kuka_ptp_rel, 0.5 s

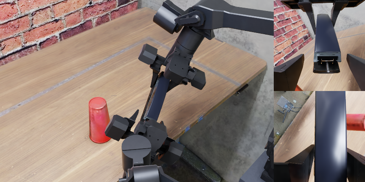R joints 10 92 86 -65 -18 -113, 340 -133 192, 24 36 -90, 75 52 40, 33. L joints -38 95 23 72 17 25, 291 -40 166, 58 -82 0, -74 -52 -42, 66. Camera -78 359 724, 55 -53 -65, -69 -72 0

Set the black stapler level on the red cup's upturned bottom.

R: PTP_REL {A1 0.23, A2 1.06, A3 1.08, A4 -0.05, A5 -0.19, A6 1.71}
R: GRIP(0.0)
L: PTP_REL {A1 2.23, A2 -4.80, A3 -5.19, A4 0.54, A5 2.36, A6 -0.24}
L: GRIP(65.9)
